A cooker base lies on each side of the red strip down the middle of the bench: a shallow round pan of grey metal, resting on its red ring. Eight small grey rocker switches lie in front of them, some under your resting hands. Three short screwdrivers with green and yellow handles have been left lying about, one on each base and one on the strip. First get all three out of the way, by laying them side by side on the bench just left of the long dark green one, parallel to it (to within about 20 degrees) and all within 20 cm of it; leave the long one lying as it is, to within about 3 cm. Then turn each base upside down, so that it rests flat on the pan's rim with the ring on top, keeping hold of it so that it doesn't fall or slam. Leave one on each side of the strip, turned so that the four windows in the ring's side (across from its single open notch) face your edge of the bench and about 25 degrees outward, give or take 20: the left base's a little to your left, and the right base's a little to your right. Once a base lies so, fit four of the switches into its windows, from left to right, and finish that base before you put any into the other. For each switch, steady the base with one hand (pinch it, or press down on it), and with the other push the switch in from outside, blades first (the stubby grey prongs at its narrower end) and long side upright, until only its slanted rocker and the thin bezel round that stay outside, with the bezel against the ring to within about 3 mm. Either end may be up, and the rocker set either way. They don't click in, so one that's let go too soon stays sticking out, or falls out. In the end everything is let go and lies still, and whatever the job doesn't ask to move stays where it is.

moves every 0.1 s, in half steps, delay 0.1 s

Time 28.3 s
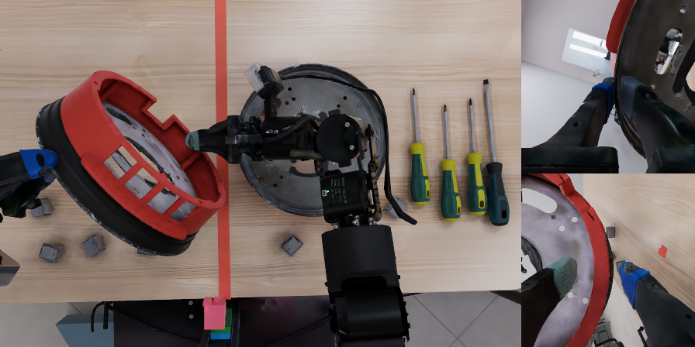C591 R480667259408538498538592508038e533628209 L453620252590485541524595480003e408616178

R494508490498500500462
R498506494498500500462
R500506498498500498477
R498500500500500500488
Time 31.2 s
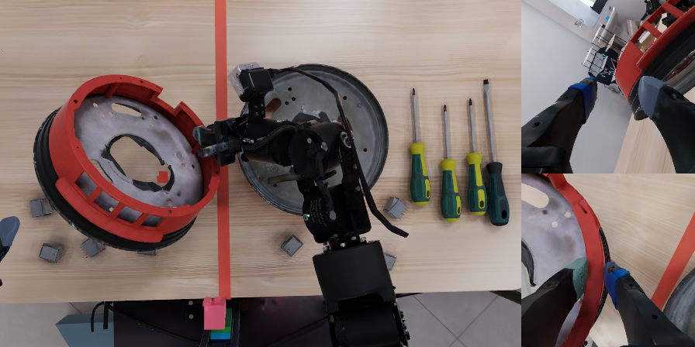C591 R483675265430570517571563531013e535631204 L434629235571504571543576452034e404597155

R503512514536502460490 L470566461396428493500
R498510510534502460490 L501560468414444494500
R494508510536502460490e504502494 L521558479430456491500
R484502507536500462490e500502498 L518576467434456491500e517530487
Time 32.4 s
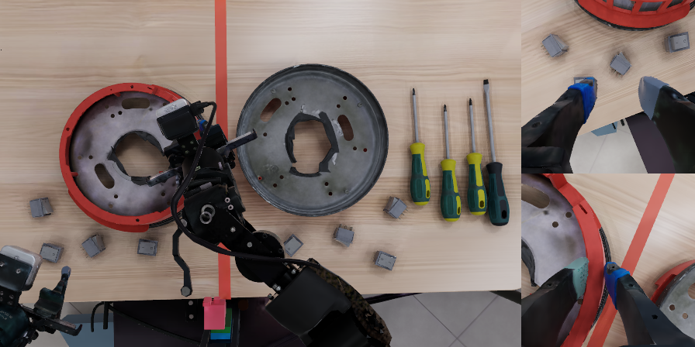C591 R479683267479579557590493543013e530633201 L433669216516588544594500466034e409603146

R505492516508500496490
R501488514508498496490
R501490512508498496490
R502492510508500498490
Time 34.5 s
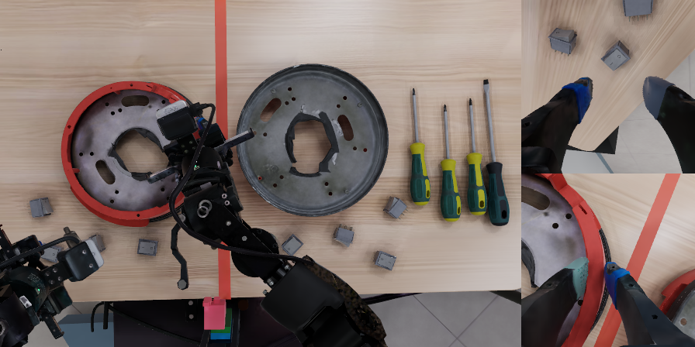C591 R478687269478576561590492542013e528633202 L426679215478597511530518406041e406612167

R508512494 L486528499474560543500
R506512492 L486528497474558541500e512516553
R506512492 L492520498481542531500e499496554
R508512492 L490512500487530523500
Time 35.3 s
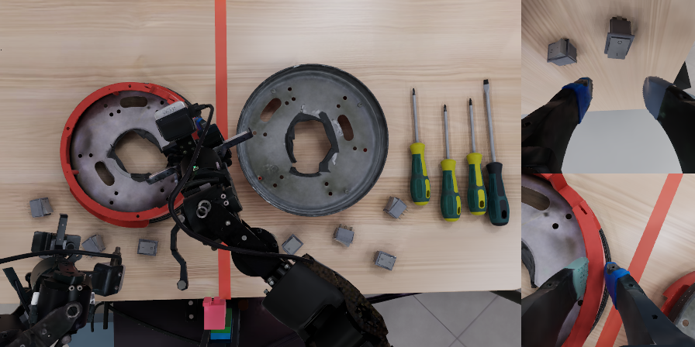C591 R478687269478576561590492543013e529632203 L423685215452587510483502402041e409618178

R504506498
R502504498
R502504498
R502504498
R502504498 L496510500
R502504498 L494520500
R502504498 L490536498496498502500
R502504498 L490548498496496502500e509506524
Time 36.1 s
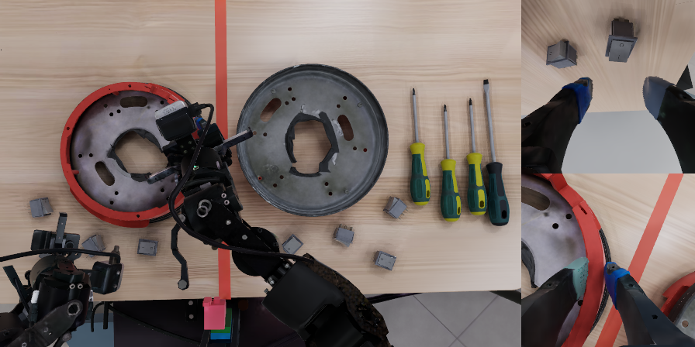C591 R478687269478576561590492543013e529632203 L422688215452587510482501402041e410618179

R502504498 L488544497e507502526
R502504496 L486530503
R502504498 L494520504
R502504498 L500514500
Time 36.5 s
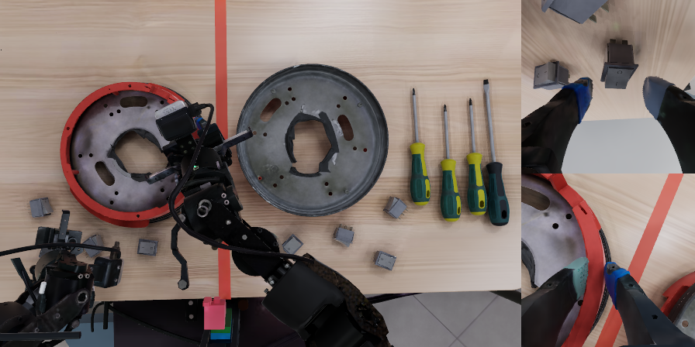C591 R478687269478576561590492543013e529632203 L419695215451587508483499401041e411619182

R502504498 L502508500500498498460
R502504498e506496506 L502504500500498498460
R502504496e506496506 L502500502500500500473
R502504496 L502500502500500500476
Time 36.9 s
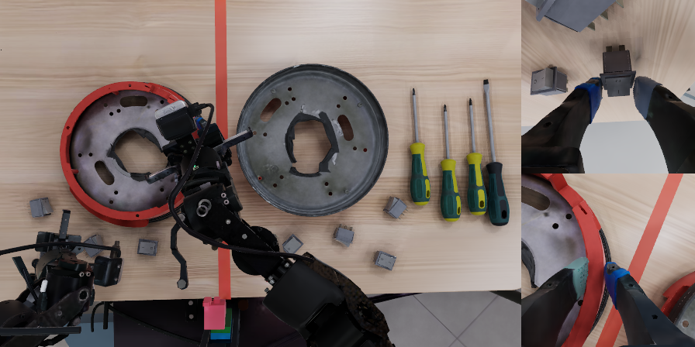C591 R478687269478576561590492543013e529632203 L419696215451587508484499401025e412620182

R502504496 L502502500500500500476
R502504498 L502502500500500500476
R504506496 L498490500500498498490
R504508494 L496478500502496494490
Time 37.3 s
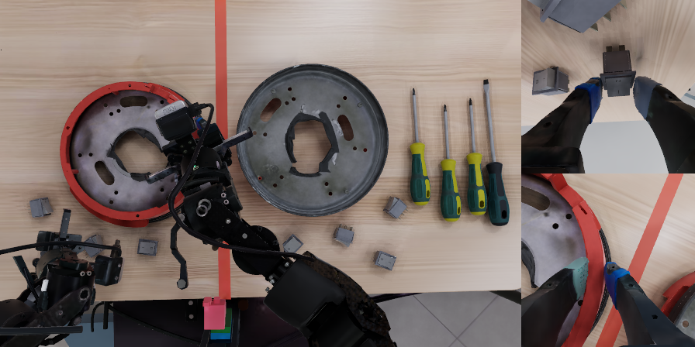C591 R478687269478576561590492543013e529632204 L419696215451587507484499401025e410617181

R504510492 L482446507509488480490
R506514490 L471420517513480469490
R506512490 L465414528522468455490
R506512490 L474422533527462443490
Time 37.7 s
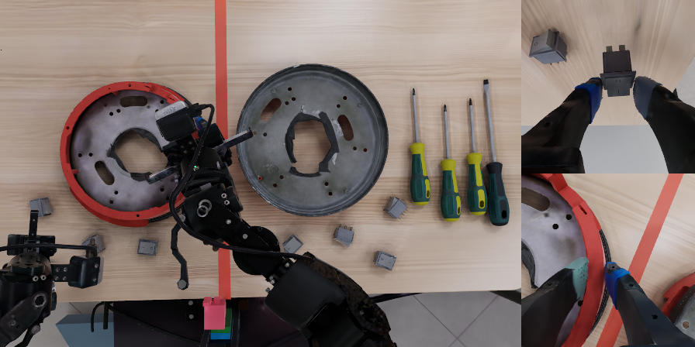C591 R478687270477575562590492543013e529632203 L416684217472596508499508400025e404607178

R506512490 L493456532527458439490
R506512490 L511490531527456437490
R506512490 L529518523525456433490
R506512490 L521522523525454437490
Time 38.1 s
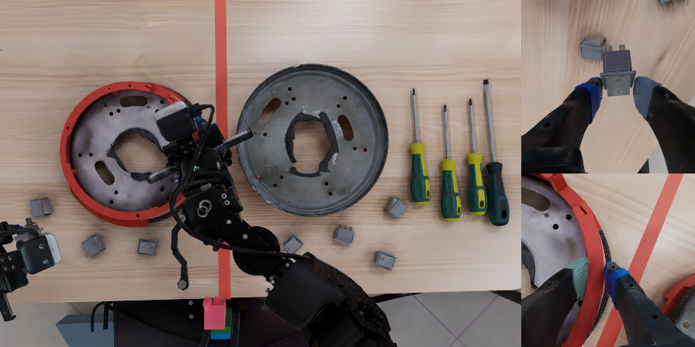C591 R478687270477575562590492543013e529632203 L420680224514595526536520409025e400596173

R506512490 L525526523523454435490
R506512490 L527530521523454435490
R506512490 L529526523519460445490
R506512490 L527524519514468457490
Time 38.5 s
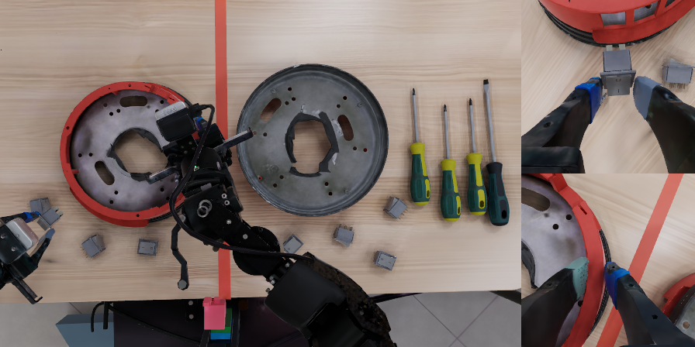C591 R478687270477575562590492543013e529632203 L426684230542576550568509428025e401600172

R506512490 L523514519509482474490
R506512490 L514512511502492490490
R506512490e508498504 L504502508
R506512490e508498504 L502498506
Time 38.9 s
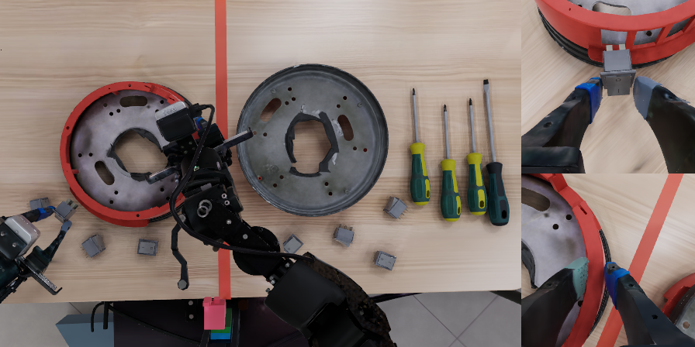C591 R478687270477575562590492542013e530632203 L430687232547569555575503434025e403606173

R506512490 L500496504
R506512490 L500498504
R506512490 L500498504
R506512490 L500498504
R506512490
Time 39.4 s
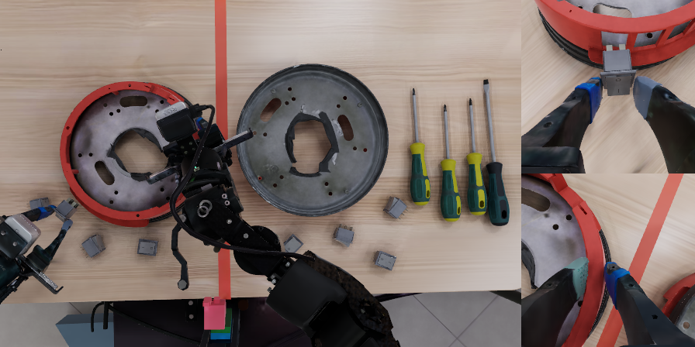C591 R478687270477575562590492543013e530631204 L430686232547568556575503434025e403606173

R506512490
R506512490
R506512490
R506512490 L502500506510506502490
R506512490 L503502512518510503490
R506512490 L504504508512506503490
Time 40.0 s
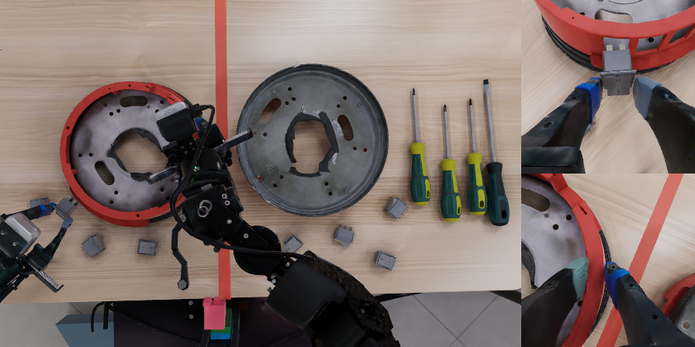C591 R478687270477575562590492543013e530631204 L430686234549565559573507432025e403607173

R506512490 L502504504
R506512490 L504502504
R506512490 L508502504
R506512490 L506502504
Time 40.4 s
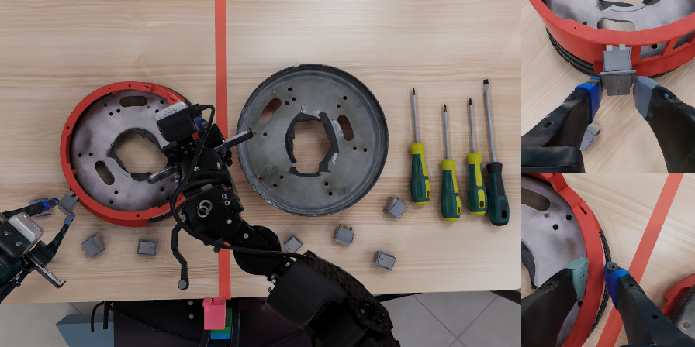C591 R478687270477575562590492543013e530631204 L431686235548564560573509432025e404609173

R506512490 L506502504
R506512490 L504504506
R506512490 L502508508
R506512490 L502506506
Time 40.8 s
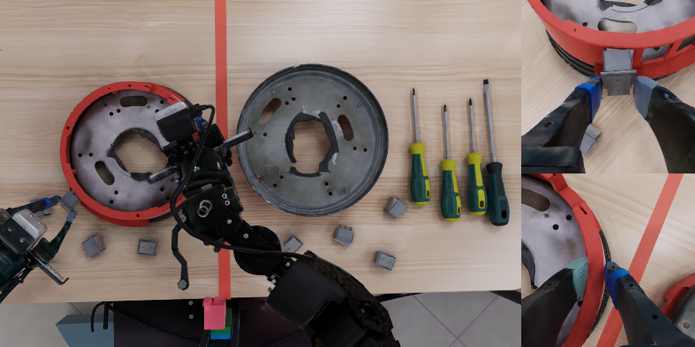C591 R478687270477575562590492543013e530631204 L431687236548564560573509432025e404610174

R506512490 L502502504
R506512490 L504496500
R506512490 L508492496
R506512490 L508492496
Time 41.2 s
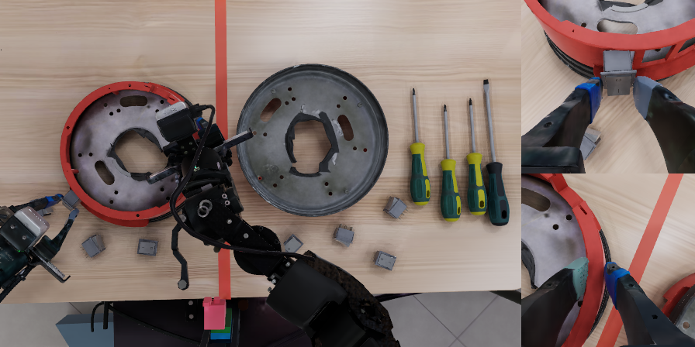C591 R478687270477575562590492543013e530631204 L432688236547565559572509432025e405610174

R506512490 L508492496
R506512490 L510492498
R506512490 L510494502504506494490
R506512490 L510496506507512488490
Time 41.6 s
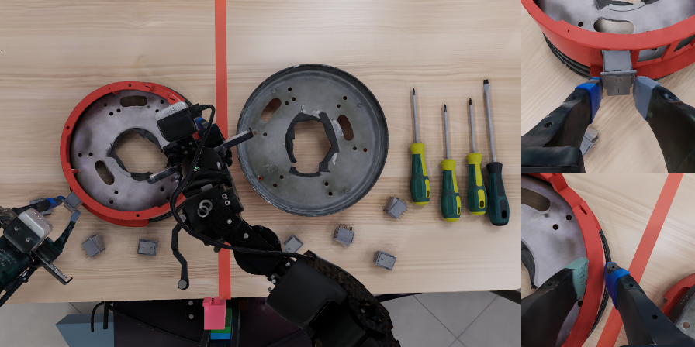C591 R478687270477575562590492542013e530631204 L432687236548565559572509431025e405611174

R504512490 L510500510509514486490
R504512490 L507502514509514484490
R504512490 L506502510506510490490
R504512490 L504502510504508492490
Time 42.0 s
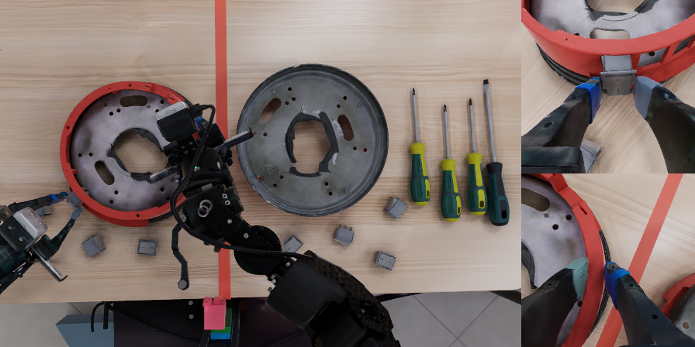C591 R478687270477575562590492543013e530631204 L433688238558558557566507425025e407614177

R504512490 L506504510506510492490
R506512490 L506502510504506492490
R504512490 L502502506
R504512490
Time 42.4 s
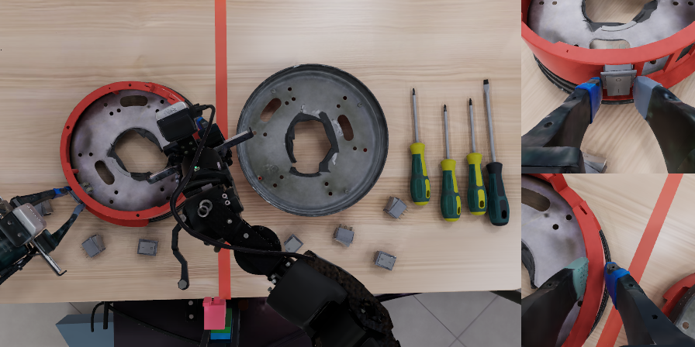C591 R478687270477575562590492543013e530631204 L434688239563554556563506423025e409617179

R504512490
R504512490
R504512490
R504512490
R504512490
R504512490
R504512490 L502500500500500500514
R504512490
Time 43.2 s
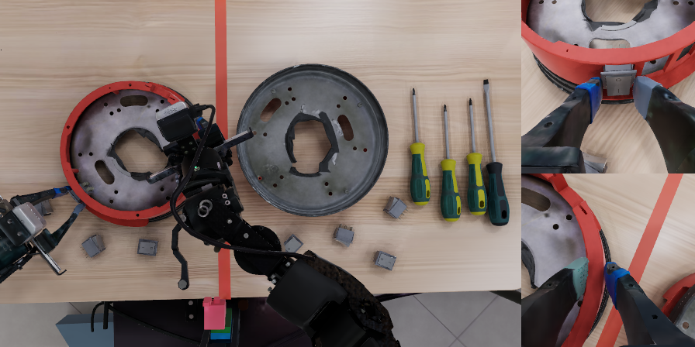C591 R478687270477575562590492543013e530631204 L434689239563554556563506423025e409617179

R504512490 L488496489
R504512490 L475494479500500502492
R504512490 L475496479500500502491
R504512490 L481500481498500502494
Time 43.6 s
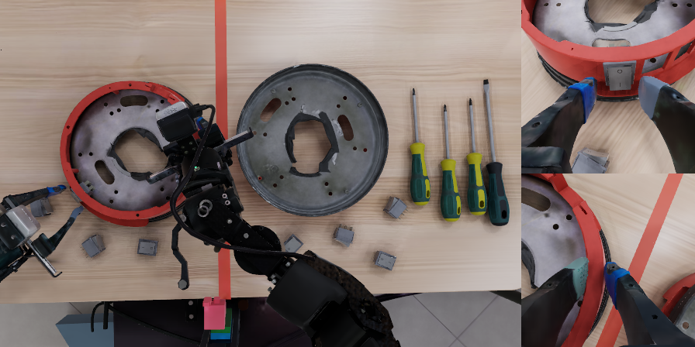C591 R478687270477575562590492543013e530631204 L432687238563552557564507423029e408616179

R504512490 L491502488498500502477
R504512490 L492504490498500502478
R504512490 L500506498498500502489
R504512490 L506506502
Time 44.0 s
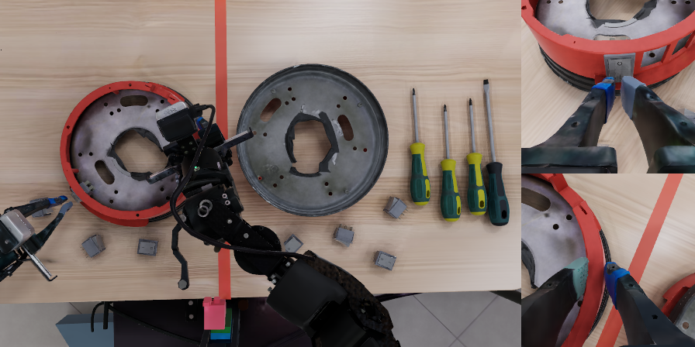C591 R478687270477575562590492543013e530631204 L432687237563552557564507423003e408616178

R504512490 L510504504
R504512490 L510502506
R504512490 L510502504
R504512490 L508502504
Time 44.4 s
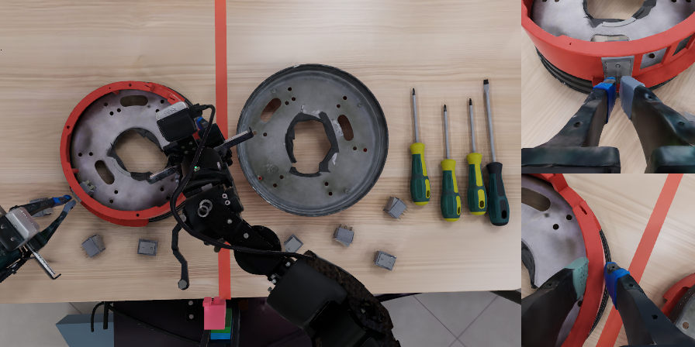C591 R478687270477575562590492543013e530631204 L433688238563553556563507423002e408616179

R504512490 L506502502e498494510
R504512490 L506500502e498494508
R505512488 L494496494
R505512488 L487496485
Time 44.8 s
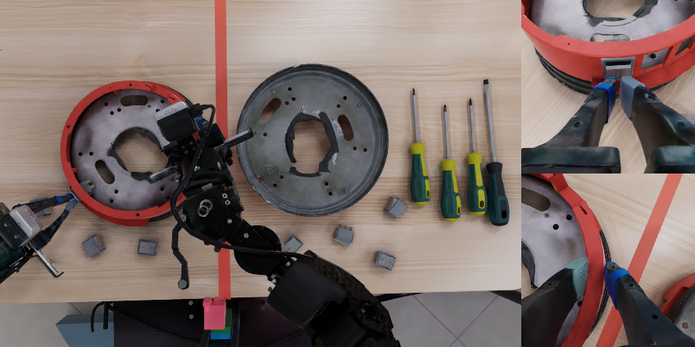C591 R478687270477575562590492542013e530631204 L433688238563554556563507423002e408615180

R505512488 L483494481498500500500
R505512488 L479496479
R505512488 L482498467483498515540
R505512488 L490500459473498525540
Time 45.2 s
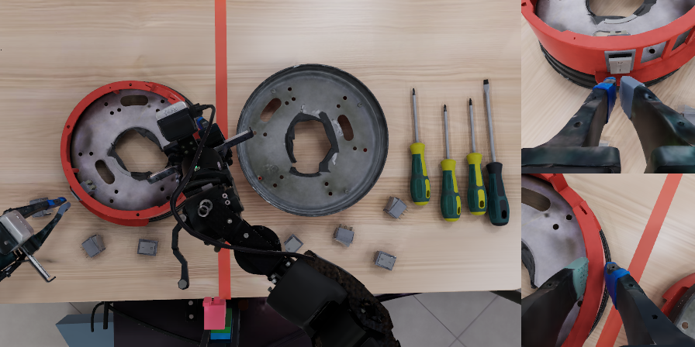C591 R478687270477575562590492542013e530631204 L430687235560558555564506423015e406612178

R505512488 L510498454462498538533
R505512488 L526500455452496548513
R505512488 L542496454448496550500
R505512488 L544494458448496552500
